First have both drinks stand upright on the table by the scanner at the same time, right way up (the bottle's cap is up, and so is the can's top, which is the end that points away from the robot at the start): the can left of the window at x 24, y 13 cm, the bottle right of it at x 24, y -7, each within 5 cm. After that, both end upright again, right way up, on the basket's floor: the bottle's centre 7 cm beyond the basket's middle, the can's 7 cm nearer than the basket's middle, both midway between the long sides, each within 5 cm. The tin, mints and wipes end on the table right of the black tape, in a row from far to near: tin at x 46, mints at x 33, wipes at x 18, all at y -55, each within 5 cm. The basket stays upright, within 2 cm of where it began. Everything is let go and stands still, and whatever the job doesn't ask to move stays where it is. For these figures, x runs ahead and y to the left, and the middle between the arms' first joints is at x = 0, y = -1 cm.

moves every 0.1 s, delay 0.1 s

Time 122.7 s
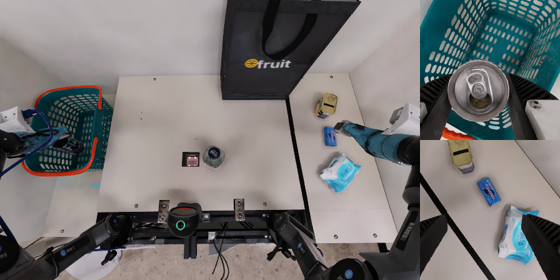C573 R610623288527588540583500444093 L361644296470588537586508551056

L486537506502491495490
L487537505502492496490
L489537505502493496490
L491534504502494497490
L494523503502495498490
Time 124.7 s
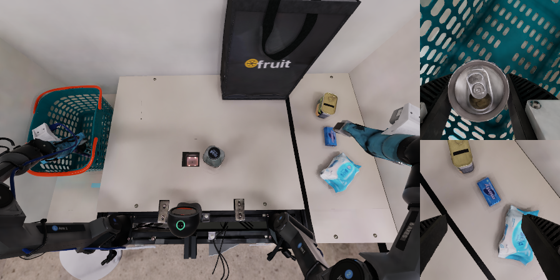C573 R610623288527588540583500444093 L355674298473590534578500562056

L500499500500500500538
L500499500500500500531
L500499500500500500511
hold
hold
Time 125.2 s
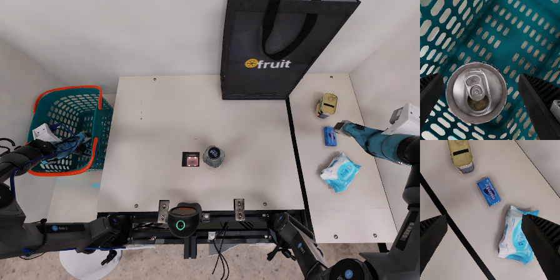C573 R610623288527588540583500444093 L355674298473590534578500562093

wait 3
L500488500
L500477500
L500466500
L500460501500501501500
L504457499500503501500
L508456497500504501500
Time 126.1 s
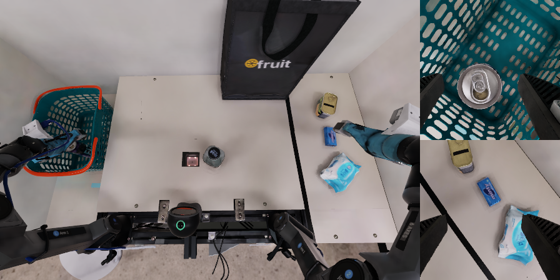C573 R610623288527588540583500444093 L356663297473590535578500562093

L513457496500505501500
L518458497499507501500
L525461499499509501500
L530463499499510501500
L534466498500511500500
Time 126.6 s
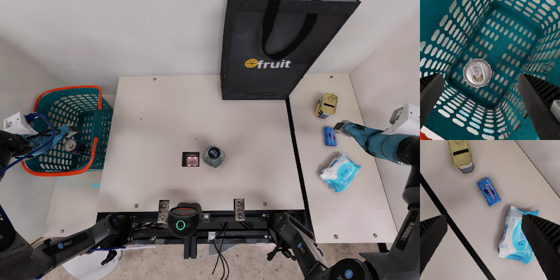C573 R610623288527588540583500444093 L362647296475590536583501556093

L536469498500512500500
L538473498500513500500
L540475499500513500500
L542478498500514500500
L542479498499514500500
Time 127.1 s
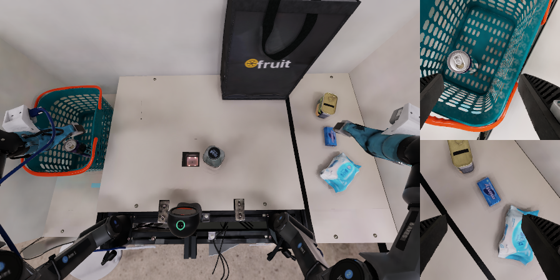C573 R610623288527588540583500444093 L377636295481589540591501541093

L543481497499514500500
L544482496500514500500
L543483496500514500500
L543484495500514500500
L543485494500514500500
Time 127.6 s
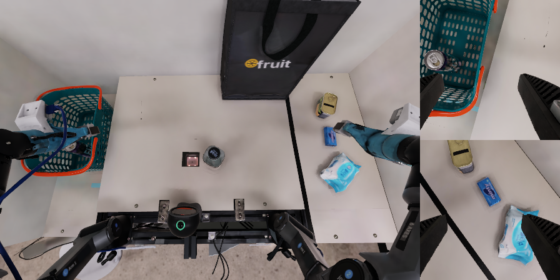C573 R610623288527588540583500444093 L395630295490590543598501521093

L543485494500514500500
L542485494501514500500
L541485494501514499500
L541485494501514499500
L541485494501514499500
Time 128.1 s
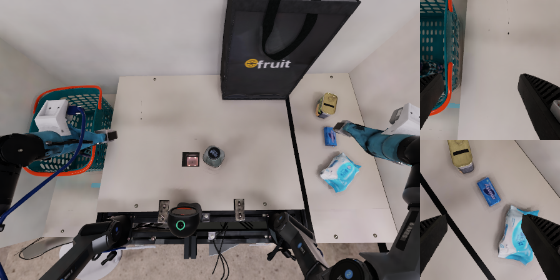C573 R610623288527588540583500444093 L413625293500589545600499501093

L542485493501514499500
L542485493501514499500
L542485492501514499500
L541485492501515499500
L541485492502514499500
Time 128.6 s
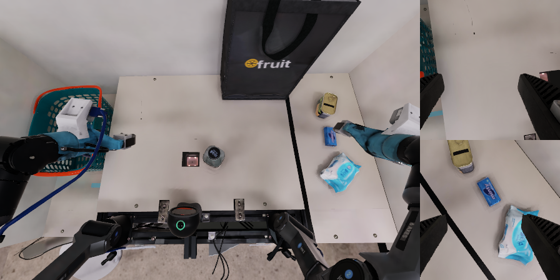C573 R610623288527588540583500444093 L431621291512589545598497479093

L541486492502514499500
L541487491502514499500
L541487491501514499500
L540488492501514500500
L541489492501514500500
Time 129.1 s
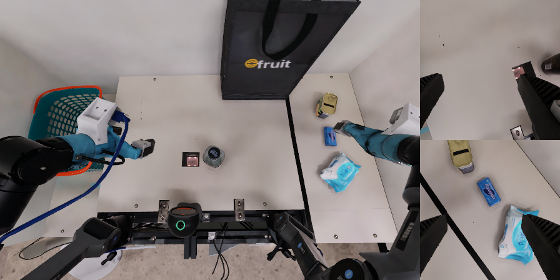C573 R610623288527588540583500444093 L449615288524587544591495459093

L541490492501514500500
L540491492501514500500
L540491492501514501500
L541491491501514501500
L541492490501513501500
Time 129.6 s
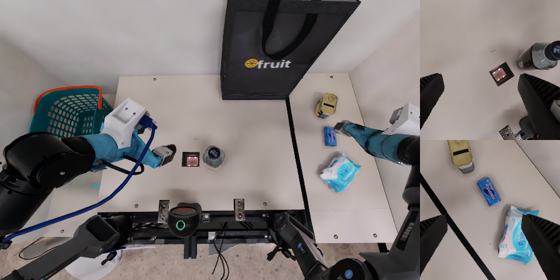C573 R610623288527588540583500444093 L466612285534586539580495441093

L541492490502513501500
L541493490502513501500
L541494491502513501500
L541496491502513501500
L542497491502513502500
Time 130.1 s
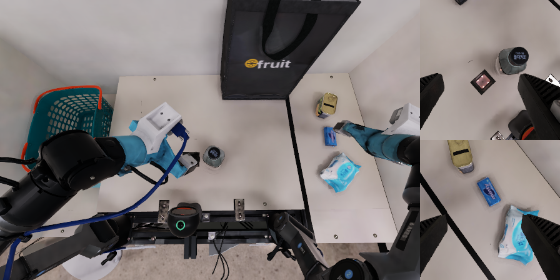C573 R610623288527588540583500444093 L484610281540585533568496427093

L529498494502509501500
L526501496502508501500
L524504497502507501500
L526504497503508501500
L520502498503506500500
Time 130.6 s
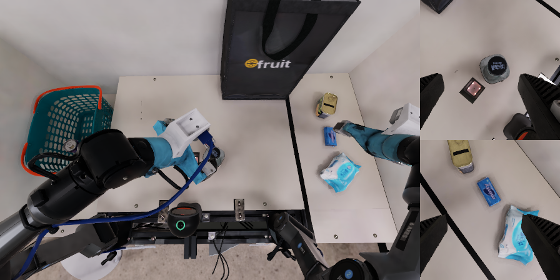C573 R610623288527588540583500444093 L495612278542586529560498420093

L515503500503504500500
L513504502503503499500
L512505502502503499500
L511506502502503500500
L509508500501503501500
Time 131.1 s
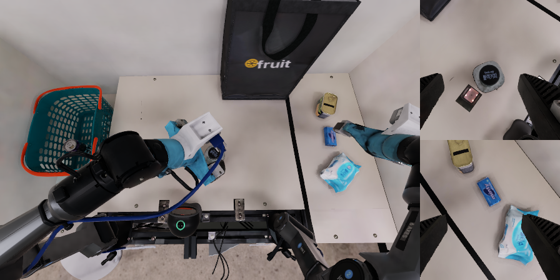C573 R610623288527588540583500444093 L499613279544585529556499417093

L507507499
L505508500
L505509500
L505509500
L504507500
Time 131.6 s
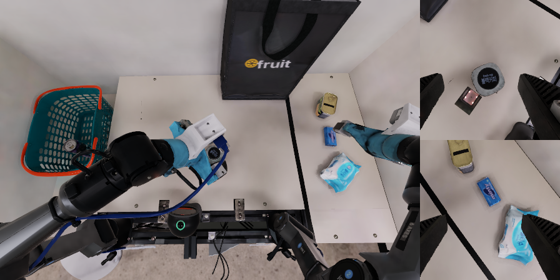C573 R610623288527588540583500444093 L501616279544585528556499417093

L503504499
L503503499
L503502499
L503502499
L502502499
L503502499
L503502499
L503502499
L502502499
L503502499
L502502499
L502502499
L501502499
L501501499
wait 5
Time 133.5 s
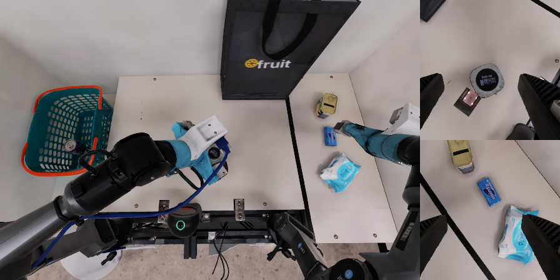C573 R610623288527588540583500444093 L501617279544585528555499416093

hold
hold
hold
L501510497501499500472
L502520494501499500472
L501517495500499500484
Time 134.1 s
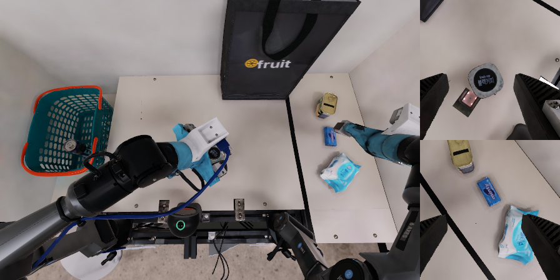C573 R610623288527588540583500444093 L502621278543586528554500416067

L502513499
L503511502
L503510502
L503511502
L502510502
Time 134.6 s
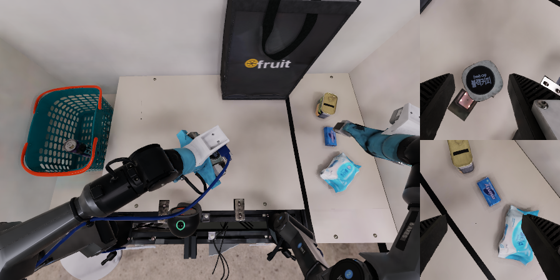C573 R610623288527588540583500444093 L503626277544585528554500416066

L502510502
L502509502
L501507502
L501507502
L501507502
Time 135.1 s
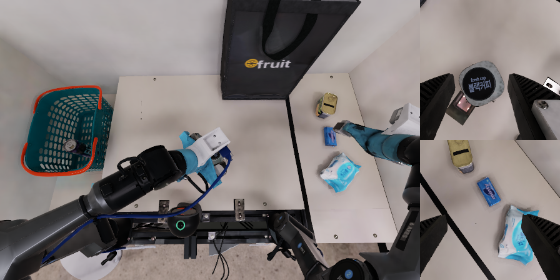C573 R610623288527588540583500444093 L504630278544585528554500416066

L501507502
L501505501
L500503501
hold
hold
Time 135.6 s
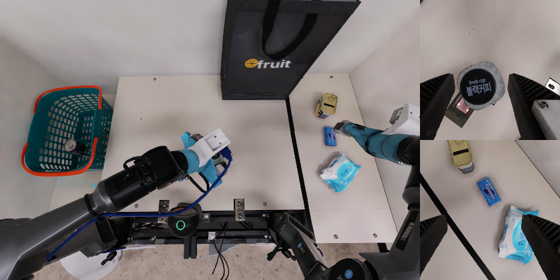C573 R610623288527588540583500444093 L504632278544585529554500416066

hold
L499500501500499500460
L499500500500499500460
L499500500500499500460
L499500500500499500464
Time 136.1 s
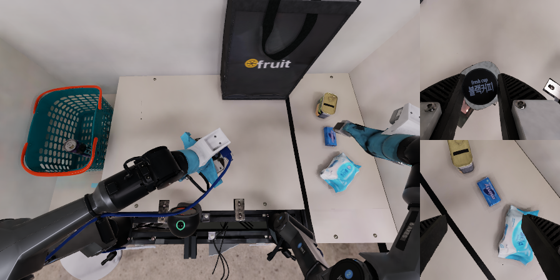C573 R610623288527588540583500444093 L504632278544585529555500417037

L500500500500500500464
L500500500500500500464
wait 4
L500490500
L500481500
L494470503501499500490
L488462505501498500490
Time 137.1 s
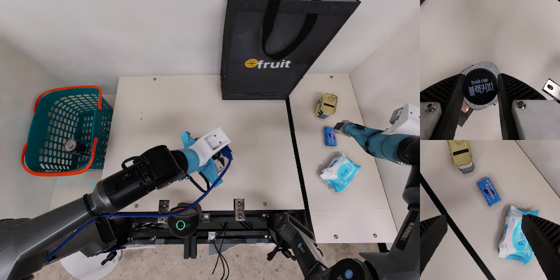C573 R610623288527588540583500444093 L504629278543586529555500417037

L478462509502496501490
L470462512502494501490
L464467516503492501490
L461471517503492501490
L459475517503492501490
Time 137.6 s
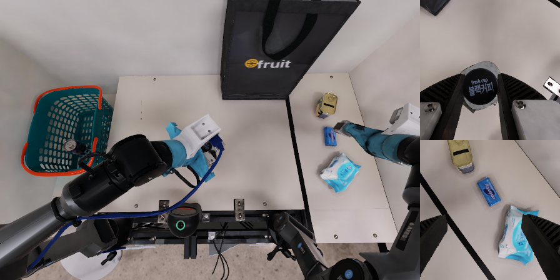C573 R610623288527588540583500444093 L494617282539586533561502421037

L458477517504492501490
L458479517504492501490
L457482516504491501490
L456485515504491502490
L455488514503491503490
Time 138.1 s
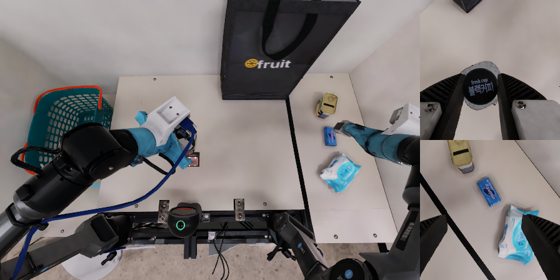C573 R610623288527588540583500444093 L479610290534584542571506429037

L455490514503491503490
L454491514503491503490
L454492513503490503490
L454492513503490503490
L454492512503490504490
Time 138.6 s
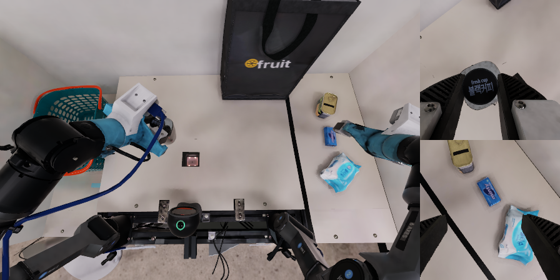C573 R610623288527588540583500444093 L462608296526583549579511440037

L454492512503490504490
L454493512503490504490
L454493511503490504490
L455493510503490504490
L455492510503490504490
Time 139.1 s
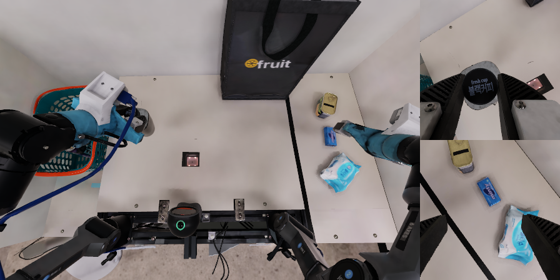C573 R610623288527588540583500444093 L444606302514582555586517453037

L455493510502490504490
L454492510502490504490
L455491511503490504490
L456490511503490503490
L456490512503490503490
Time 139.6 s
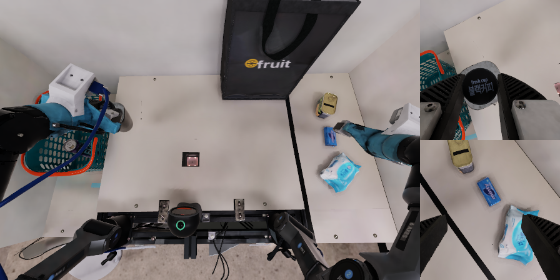C573 R610623288527588540583500444093 L426605306502582557591522465037

L456490514503490503490
L457492514503490503490
L458492515504490503490
L458493515504490503490
L457493515504490503490
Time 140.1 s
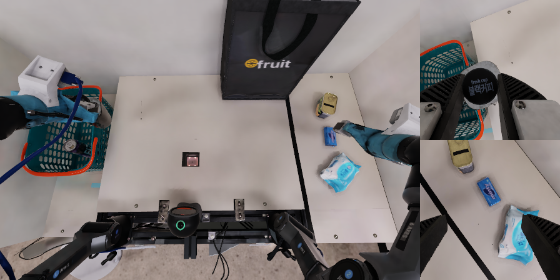C573 R610623288527588540583500444093 L409605311490581558594526480037

L456495515503489502490
L456496515503489502490
L456499515503490501490
L457501515503490501490
L459505515503490500490
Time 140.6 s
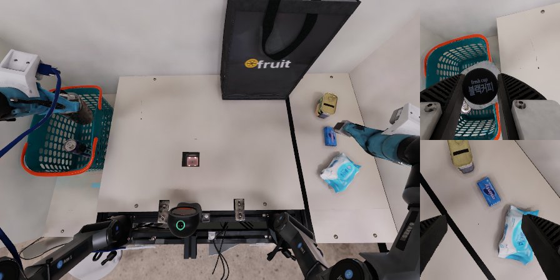C573 R610623288527588540583500444093 L390607316480580556596528495037

L461508515503490499490
L464512516503490497490
L466515516503490495490
L469518516503490494490
L470520516503489494490
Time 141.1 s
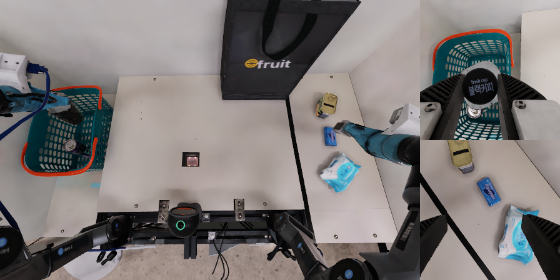C573 R610623288527588540583500444093 L376616321475582552597525507037

L472522516503489493490
L473523516503489493490
L475524515503490492490
L476524515504490492490
L477525515504490493490
